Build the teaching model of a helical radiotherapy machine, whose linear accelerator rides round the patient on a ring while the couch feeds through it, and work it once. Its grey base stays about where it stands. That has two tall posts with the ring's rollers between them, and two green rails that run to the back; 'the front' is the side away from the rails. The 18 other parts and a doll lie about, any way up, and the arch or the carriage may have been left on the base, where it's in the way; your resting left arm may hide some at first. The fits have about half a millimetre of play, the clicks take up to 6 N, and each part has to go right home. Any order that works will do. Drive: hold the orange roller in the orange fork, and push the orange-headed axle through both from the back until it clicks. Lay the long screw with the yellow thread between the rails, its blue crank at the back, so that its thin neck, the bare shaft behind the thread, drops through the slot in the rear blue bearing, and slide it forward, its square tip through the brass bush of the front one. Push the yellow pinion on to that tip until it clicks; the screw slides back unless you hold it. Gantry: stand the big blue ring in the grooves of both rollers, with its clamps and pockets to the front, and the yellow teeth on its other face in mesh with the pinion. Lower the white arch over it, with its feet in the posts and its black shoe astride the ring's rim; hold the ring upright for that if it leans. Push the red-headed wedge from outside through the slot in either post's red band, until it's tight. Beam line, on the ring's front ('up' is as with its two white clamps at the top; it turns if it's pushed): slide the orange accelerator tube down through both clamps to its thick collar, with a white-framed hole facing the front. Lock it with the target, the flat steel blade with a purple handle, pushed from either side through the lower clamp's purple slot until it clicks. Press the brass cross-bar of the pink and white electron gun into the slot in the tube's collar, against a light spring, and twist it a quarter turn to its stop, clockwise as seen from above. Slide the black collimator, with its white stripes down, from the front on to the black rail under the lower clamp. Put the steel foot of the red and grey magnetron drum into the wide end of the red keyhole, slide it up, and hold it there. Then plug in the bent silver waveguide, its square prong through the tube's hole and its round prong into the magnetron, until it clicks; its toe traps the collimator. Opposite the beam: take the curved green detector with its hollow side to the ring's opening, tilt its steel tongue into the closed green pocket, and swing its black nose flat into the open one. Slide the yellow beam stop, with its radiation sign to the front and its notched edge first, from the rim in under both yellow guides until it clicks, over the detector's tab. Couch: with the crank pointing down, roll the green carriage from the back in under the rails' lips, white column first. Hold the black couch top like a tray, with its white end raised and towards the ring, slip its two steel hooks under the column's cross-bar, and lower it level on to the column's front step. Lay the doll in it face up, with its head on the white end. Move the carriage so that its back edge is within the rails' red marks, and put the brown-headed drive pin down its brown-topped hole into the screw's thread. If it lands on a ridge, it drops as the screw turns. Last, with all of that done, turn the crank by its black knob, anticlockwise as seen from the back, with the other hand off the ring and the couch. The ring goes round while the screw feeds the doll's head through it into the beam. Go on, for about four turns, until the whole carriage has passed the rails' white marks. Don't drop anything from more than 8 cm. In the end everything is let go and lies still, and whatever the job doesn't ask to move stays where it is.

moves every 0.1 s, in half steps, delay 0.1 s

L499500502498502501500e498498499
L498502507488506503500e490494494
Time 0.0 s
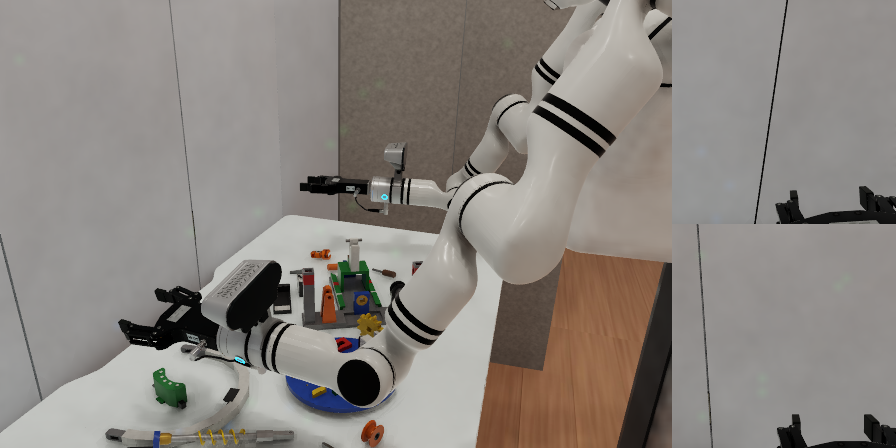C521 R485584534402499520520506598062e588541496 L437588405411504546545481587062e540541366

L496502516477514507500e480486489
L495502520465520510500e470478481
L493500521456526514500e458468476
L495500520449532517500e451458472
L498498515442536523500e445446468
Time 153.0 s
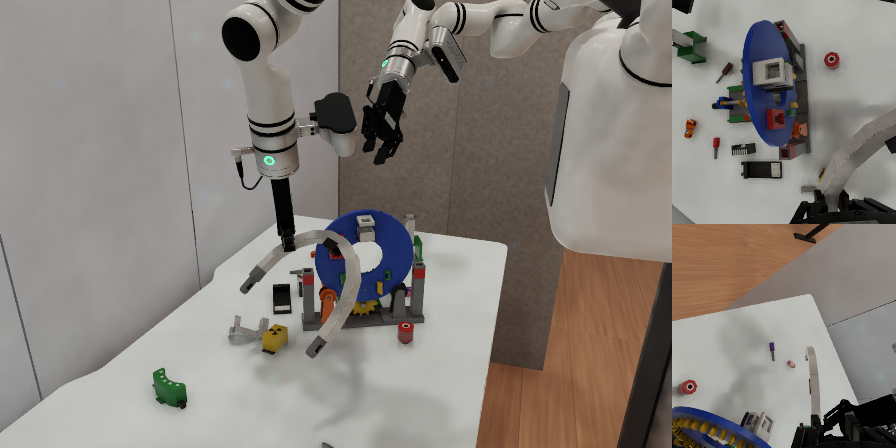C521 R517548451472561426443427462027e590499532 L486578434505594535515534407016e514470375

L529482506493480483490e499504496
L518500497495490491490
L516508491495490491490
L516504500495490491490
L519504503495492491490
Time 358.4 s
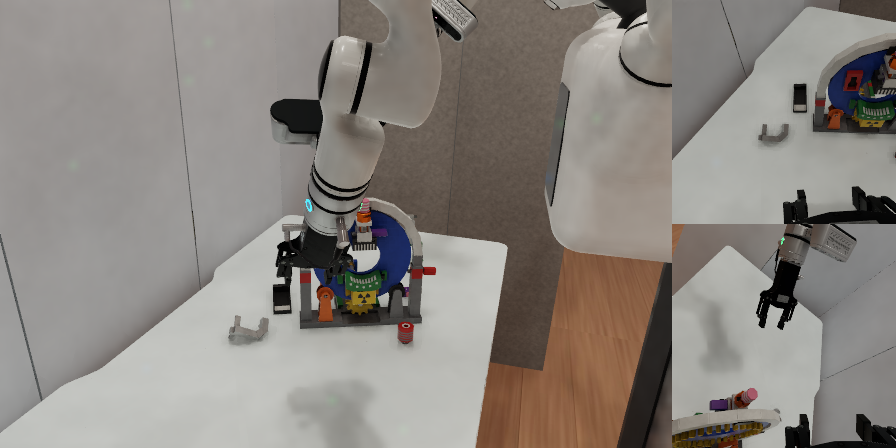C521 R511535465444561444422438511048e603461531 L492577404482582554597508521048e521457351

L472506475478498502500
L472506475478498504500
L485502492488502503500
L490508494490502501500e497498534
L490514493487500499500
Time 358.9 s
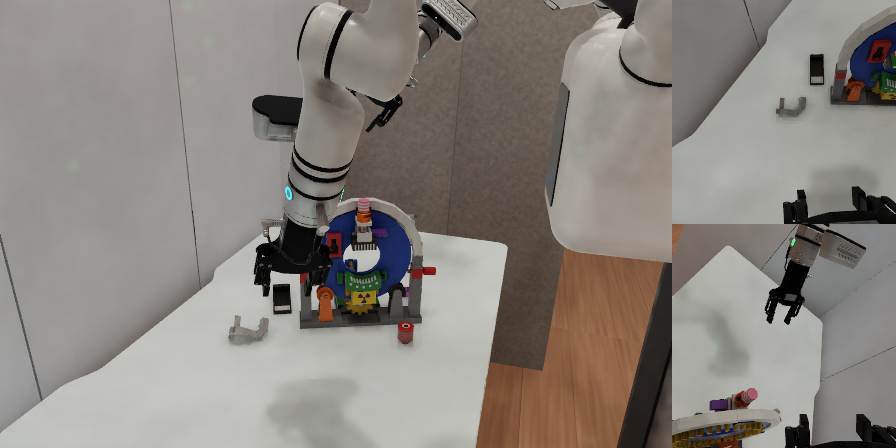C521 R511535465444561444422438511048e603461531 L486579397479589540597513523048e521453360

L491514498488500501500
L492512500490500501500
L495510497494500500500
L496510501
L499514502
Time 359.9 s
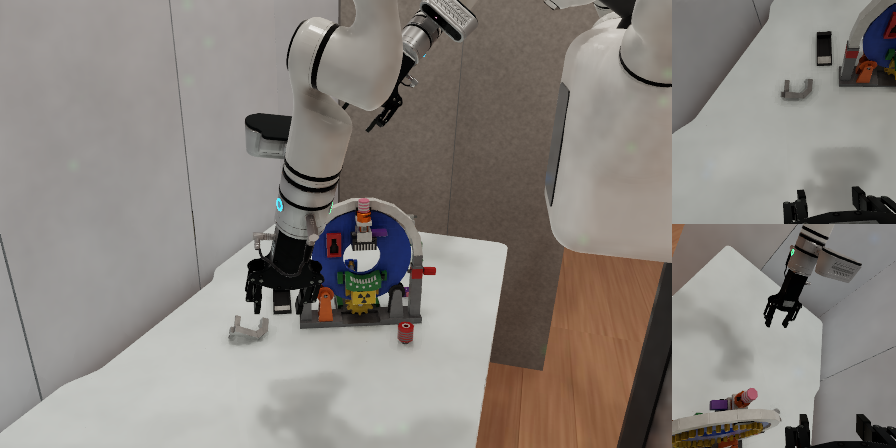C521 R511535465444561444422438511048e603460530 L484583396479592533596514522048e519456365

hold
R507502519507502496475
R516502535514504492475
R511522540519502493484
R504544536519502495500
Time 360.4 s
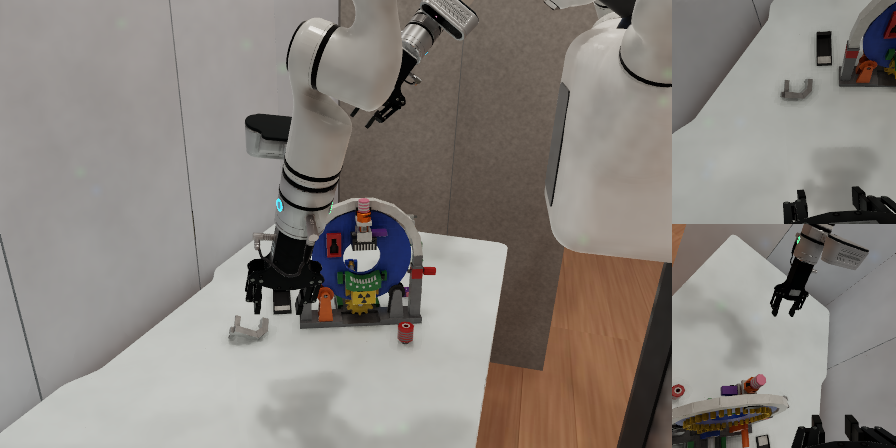C521 R513537469445567449420441509025e604457529 L484583396479592533597514522048e519456365

R502560537517502493500
R500558529515500494500
R500564531513502494500
R499562527513502494500
R500564529513502494500
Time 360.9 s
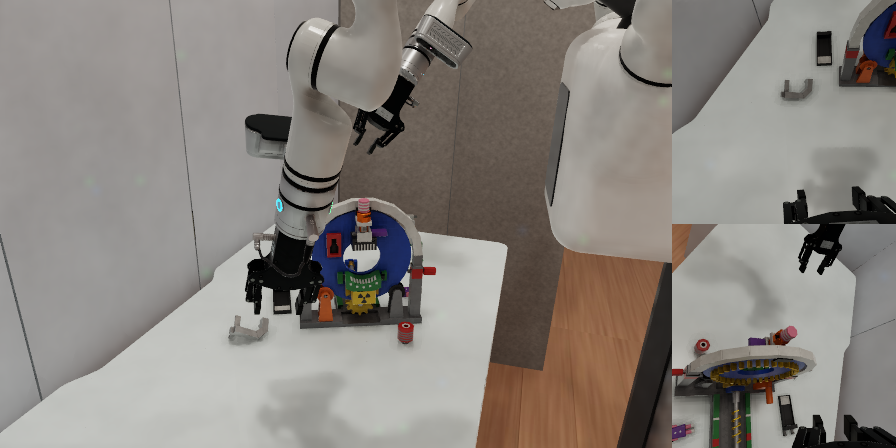C521 R515555480450577462416446503024e598458527 L484583396479592533596514522048e519456365

R497562526513502494500
R497566528511502495500
R496564524511500495500
R499568527511502495500
R499566525511502495500
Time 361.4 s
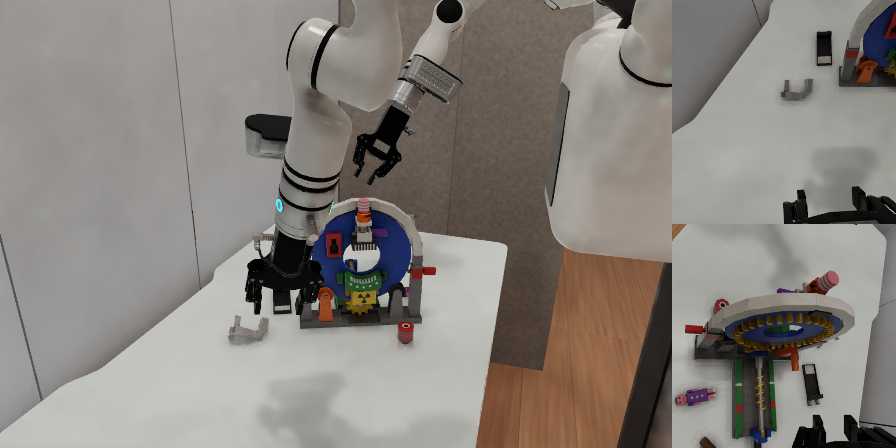C521 R515571488453584472413451499024e589462526 L484583396479592533596514522048e519456365

R497564526511502495500
R496566524513500494500
R498566523512500492500
R495566520510500493500
R496568522511502495500
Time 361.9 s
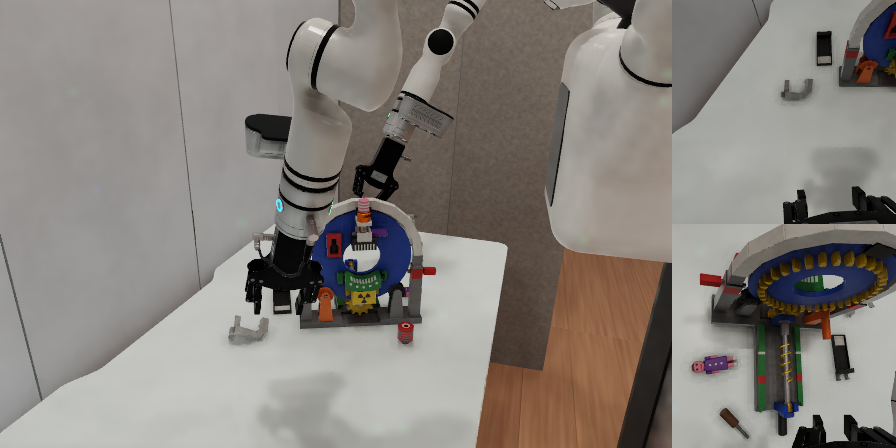C521 R515586495458588481410456496024e579467522 L484583396479592533596514522048e519456365

R498570523513502494500
R497570519512500492500
R492564515510500493500
R496556514510502493500
R497536505507500496500
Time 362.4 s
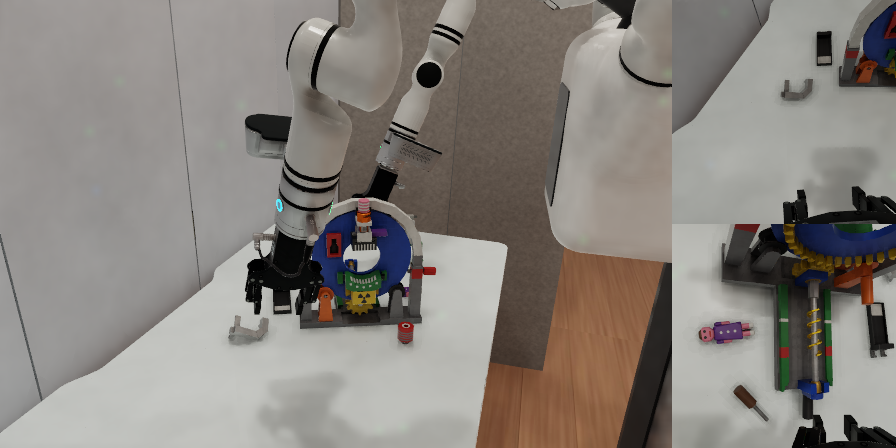C521 R516605503464593493407463495024e568477516 L484583396479592533596514522048e519456365

R491528498504498499500
R493528504504500499500
R498530507505502496500
R499524502
R496514499502500499500
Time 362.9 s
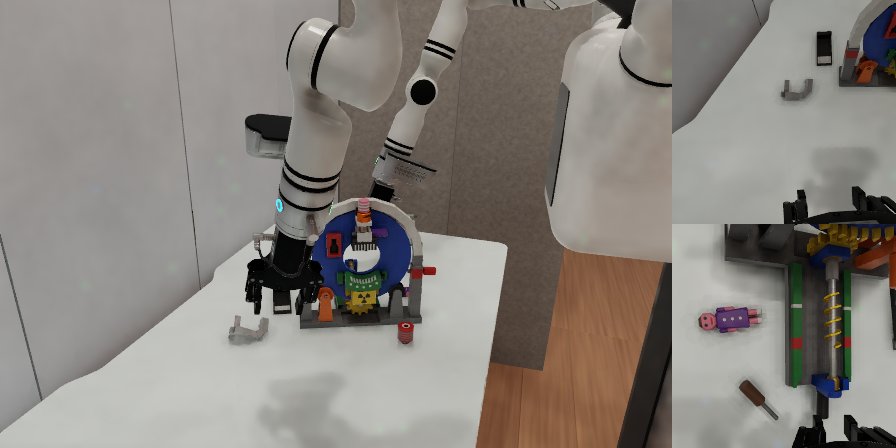C521 R514610504465594496407465493024e564482512 L484583396479592533596514522048e519456365

R498514501
R496514501
R494516502
R496516501
R498514501
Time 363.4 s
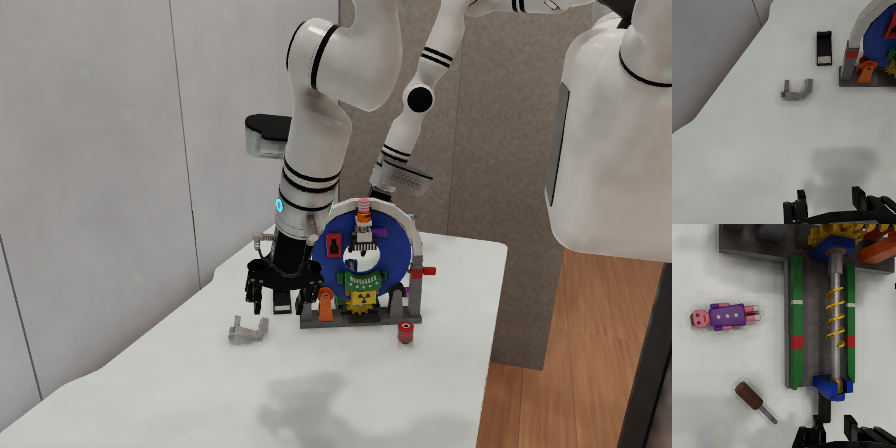C521 R513614505465594497407465493024e563485511 L484583396479592533596514522048e519456365

R499508498
R499504498
hold
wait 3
R494514500
R488524501
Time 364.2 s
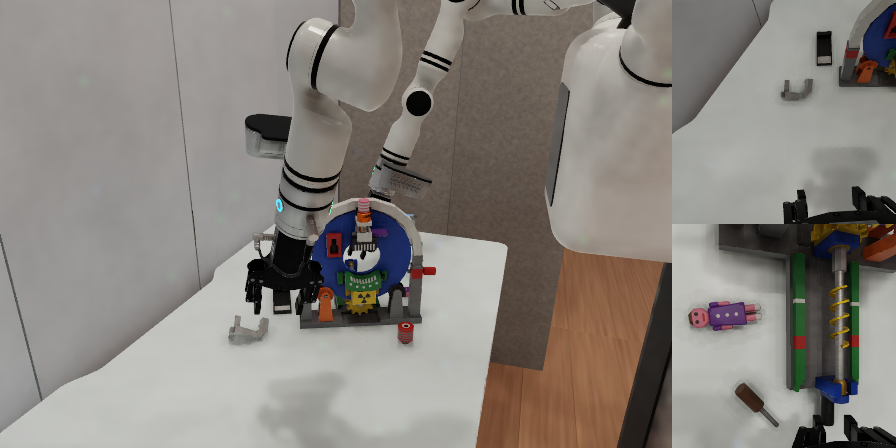C521 R513615505465594497407465493024e563487511 L484583396479592533596514522048e519456365

R492524500
R496522499
R496518499
R496518499
R498516499
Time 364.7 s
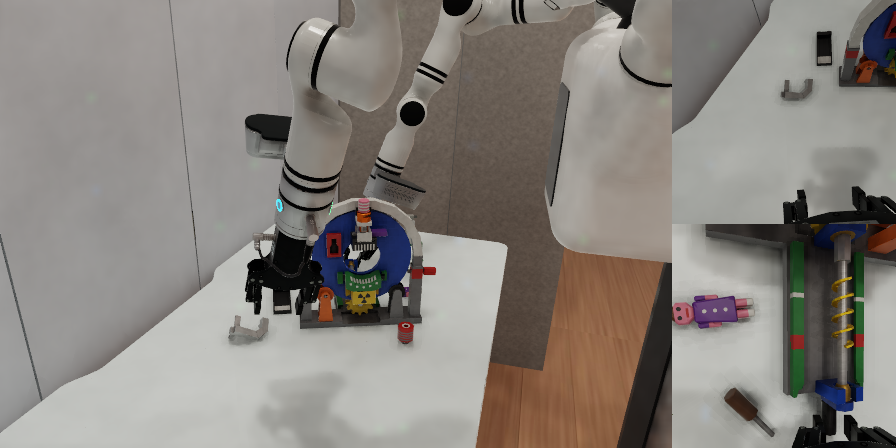C521 R510620505465594497407465493024e563493510 L484583396479592533596514522048e519456365

R498514499
R498514499
R498512499
R499508498502500499476
R500504500502500499476
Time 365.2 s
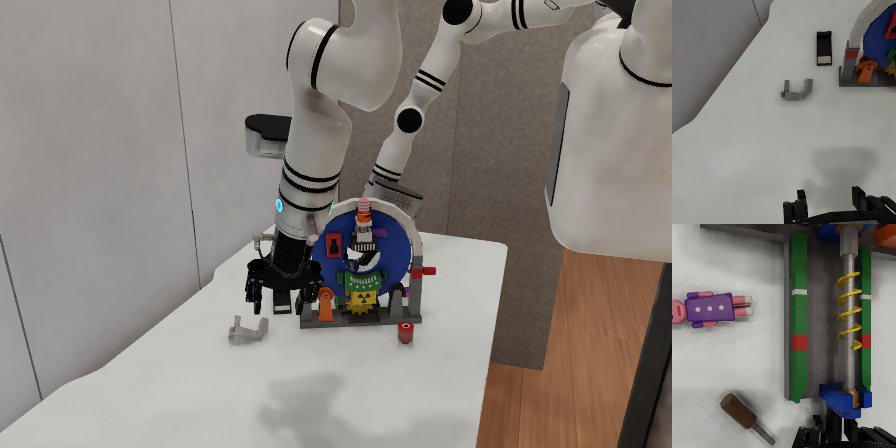C521 R509624505465594497406465493019e563496510 L484583396479592533596514522048e519456365

R498500499500500500487
R499500498500500500487
R500500500500500500487
hold
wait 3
R510500499
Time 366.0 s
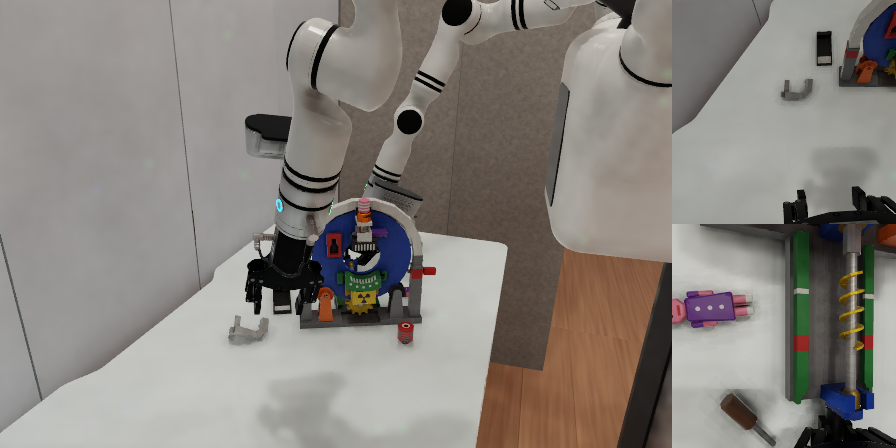C521 R509624505466594498406465493014e562496509 L484583396479592533596514522048e519456365

R518500499
R523496500
R523492500
R519486501
R513484501
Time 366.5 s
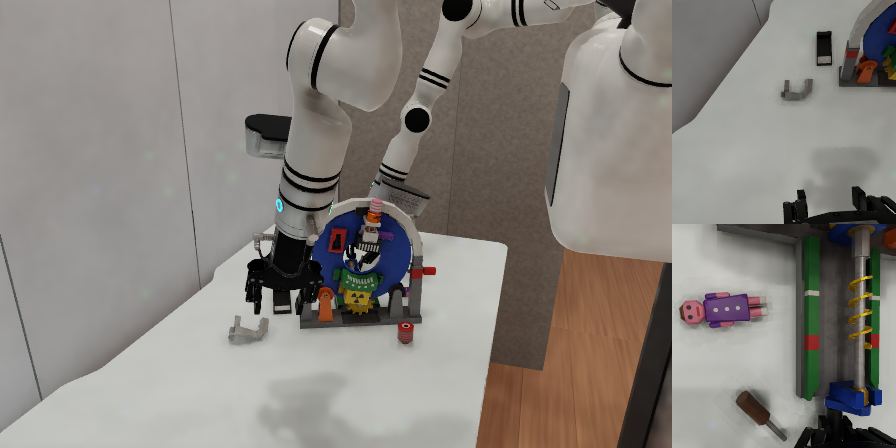C521 R513622505465594498407465493014e563494510 L484583396479592533596514522048e519456365

R506480500
R502478501
R498476501
R494476502
R490476501
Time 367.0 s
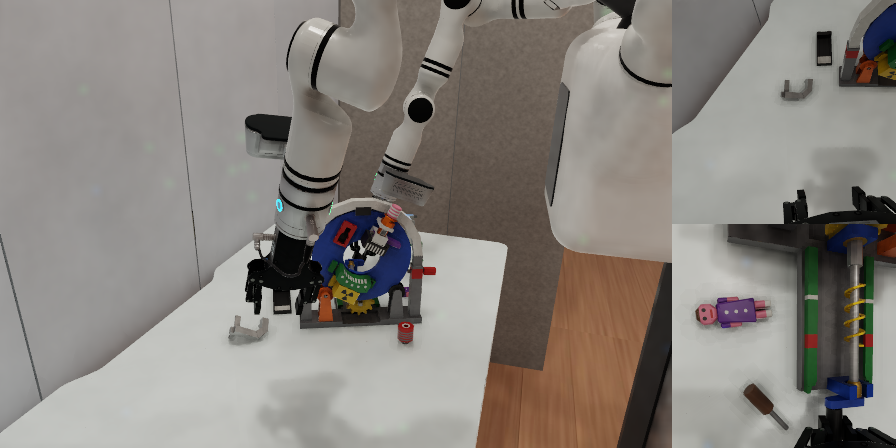C521 R514618505466594498406466492014e563489510 L484583396479592533596514522048e519456365

R486476502
R482478501
R480482502
R477486500
R475488501
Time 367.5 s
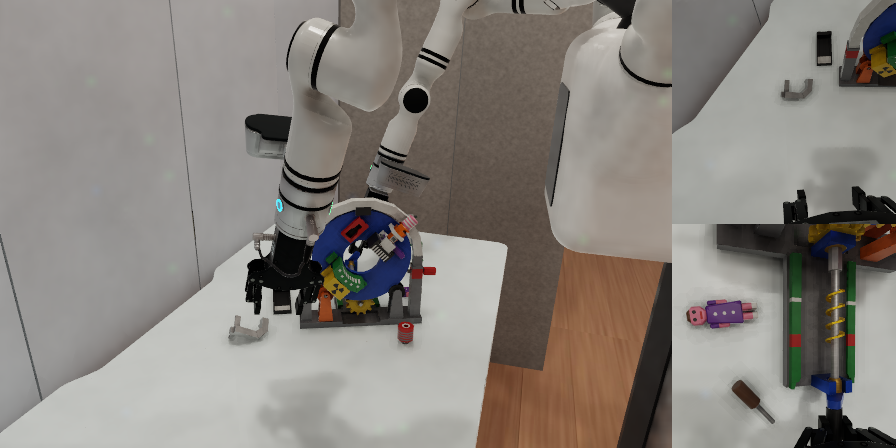C521 R511614505466594497406466492014e562486510 L484583396479592533596514522048e519456365

R475492501
R473496499
R475500499
R477506500
R481510499
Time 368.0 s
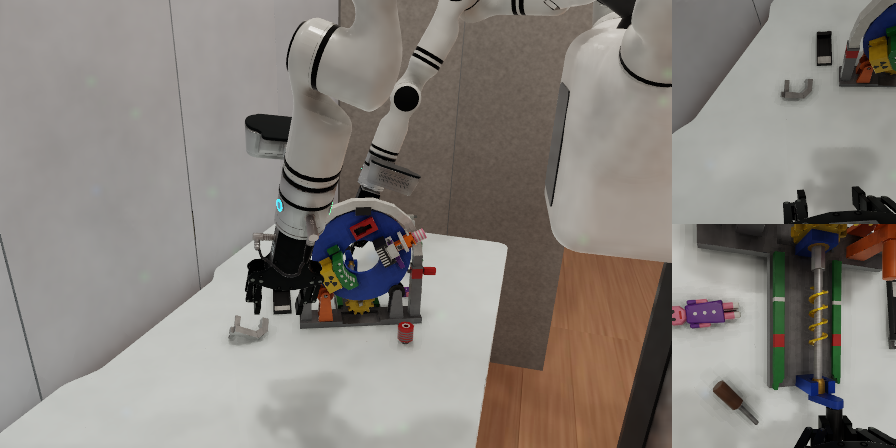C521 R507613504466594498406466492014e562487509 L484583396479592533596514522048e519456365

R483514499
R489518499
R493520498
R499524498
R503526497
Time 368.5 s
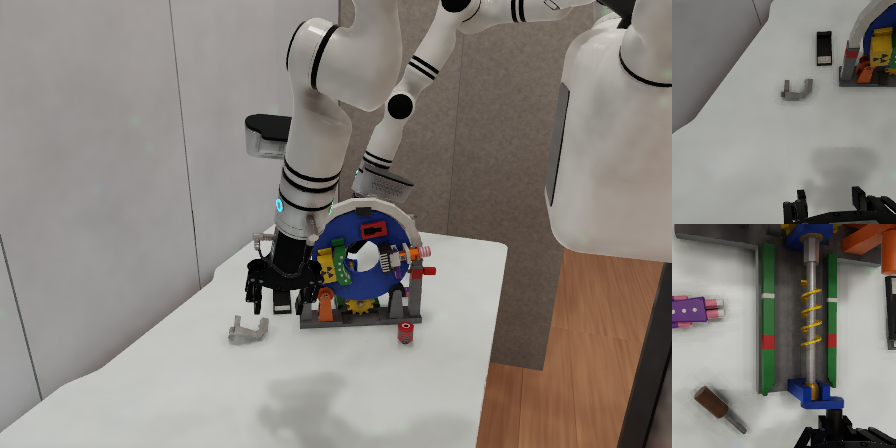C521 R504617504465594498407465493014e561492508 L484583396479592533596514522048e519456365

R508526498
R512526499
R516522498
R518518497
R516514498
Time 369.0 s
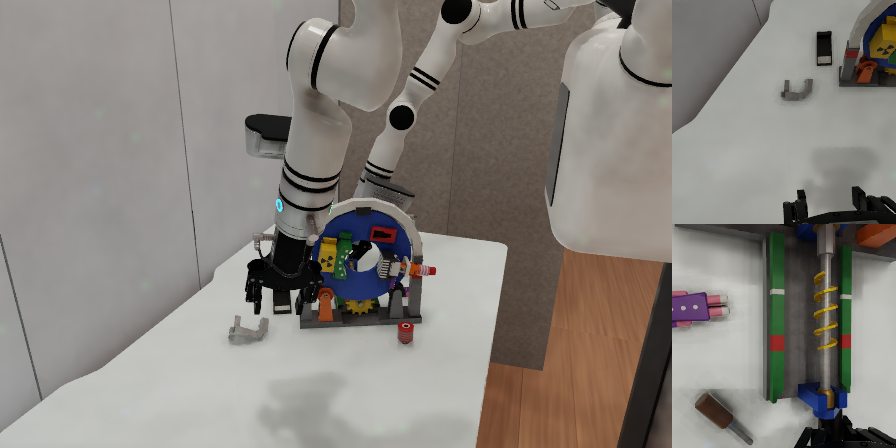C521 R505622504465594498407465493014e562496508 L484583396479592533596514522048e519456365

R518512499
R518512499
R521508500
R521504502
R515502500
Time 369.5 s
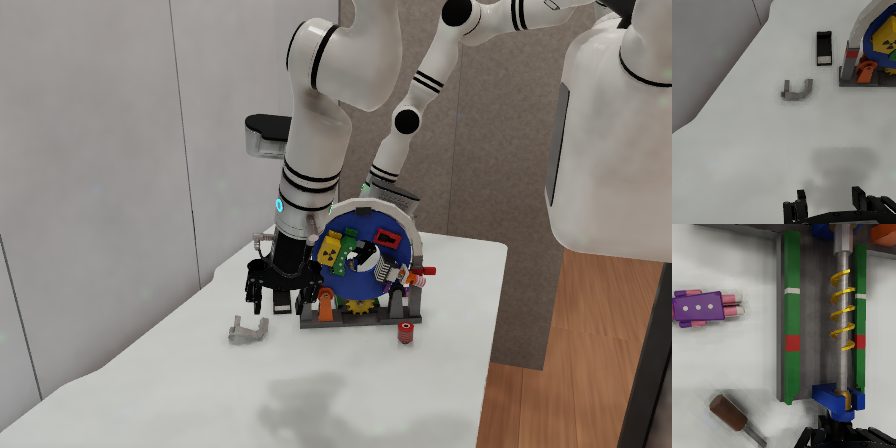C521 R508624505465594498407465493014e562497509 L484583396479592533596514522048e519456365

R508502500
hold
hold
hold
hold
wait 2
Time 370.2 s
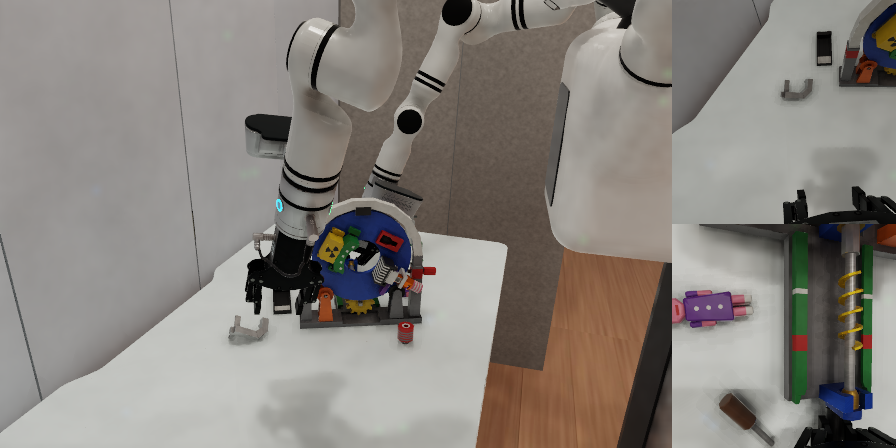C521 R509624505465594498407465493014e562497509 L484583396479592533596514522048e519456365

hold
hold
hold
hold
L514478506499496498489
L530456512501494498489
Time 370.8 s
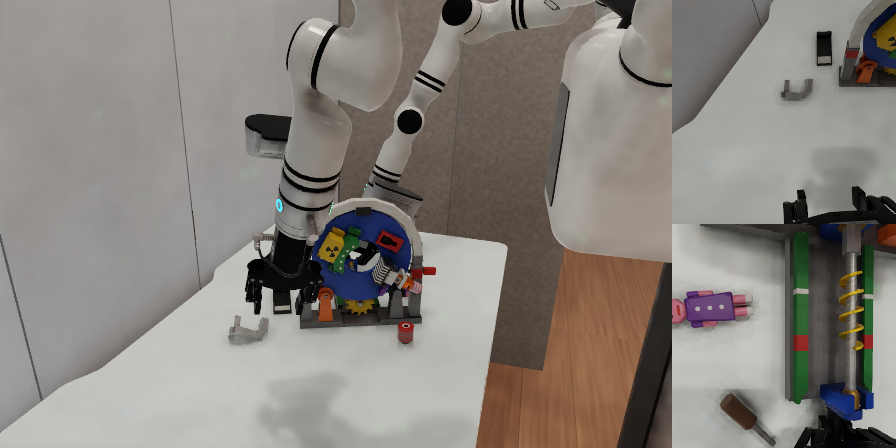C521 R509624505465594498406465493014e562496509 L485583396479592532596513524045e520455364

L545462533503496497493
L551484542503492497500
L535496528501494498500
L528506503501490496500e499502488
L526510509499494498500
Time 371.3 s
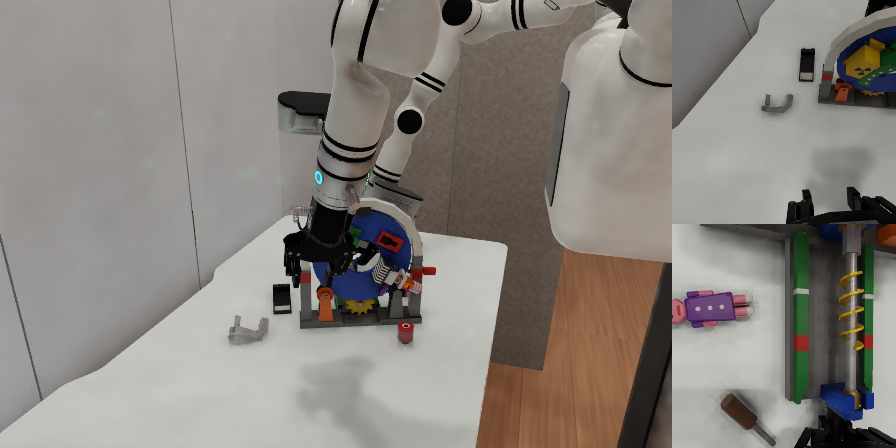C521 R509624505465594498406465493014e562496509 L495578403480592534596511527038e523451363

L545516535503492497500
L554518553503494497500e512506625
L551516550
L550524538501498498500
L553528539501496498500
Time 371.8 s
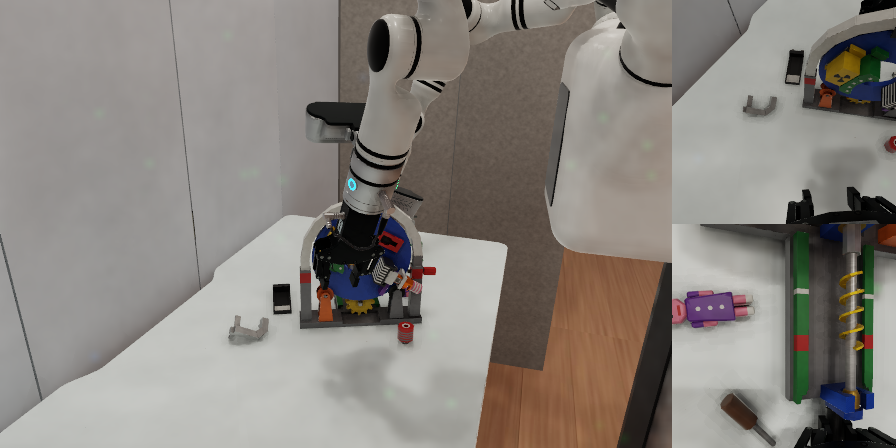C521 R509624505465594498406465493014e562496509 L504582411480592534594508533038e525452383

L559532541501498496500e515532575
L557536540501498496500e516536566
L555538539499494496500
L556538536499496496500
L554540537501498496500e524544558
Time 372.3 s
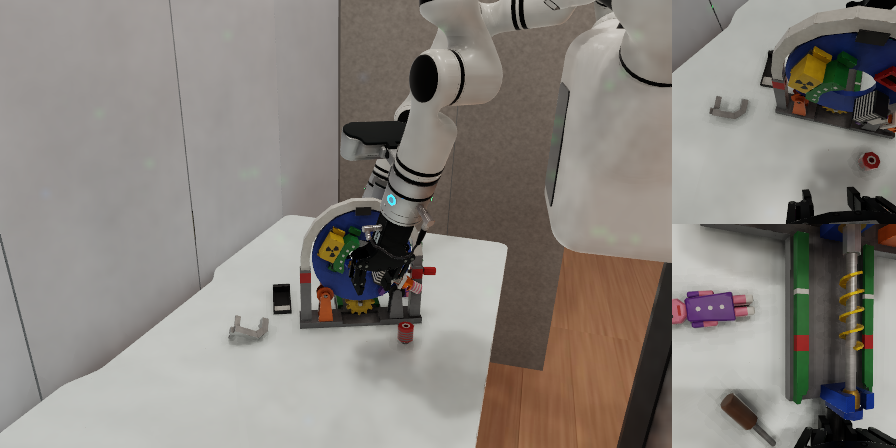C521 R509624505465594498406465493014e562496509 L519591422481592535592504538038e530462403

L551544533501496496500e525548551
L547544535499496496500
L547548533499496496500
L540548532
L534544524499498498500
